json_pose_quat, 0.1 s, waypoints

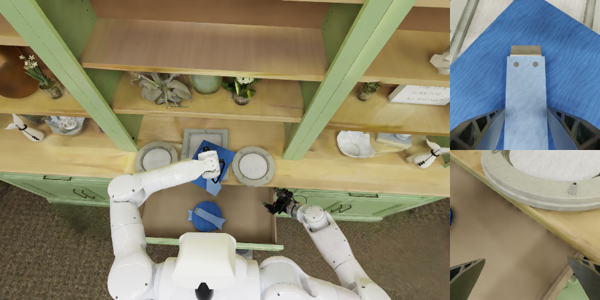R 372 -275 187, 51 49 -71, 69 -73 0, 87. L 513 51 262, 40 10 -91, 25 -97 1, 40. Camera 41 -38 1353, 46 1 -89, 4 -100 1
{"right": {"position": [0.372, -0.275, 0.187], "rotation": [0.142, -0.859, -0.342, -0.354], "gripper": 0.087}, "left": {"position": [0.513, 0.051, 0.262], "rotation": [0.022, -0.969, -0.126, -0.209], "gripper": 0.040}}

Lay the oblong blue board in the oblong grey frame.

{"right": {"position": [0.372, -0.276, 0.187], "rotation": [0.142, -0.858, -0.343, -0.354]}, "left": {"position": [0.552, 0.053, 0.260], "rotation": [0.052, -0.945, -0.249, -0.206], "gripper": 0.026}}
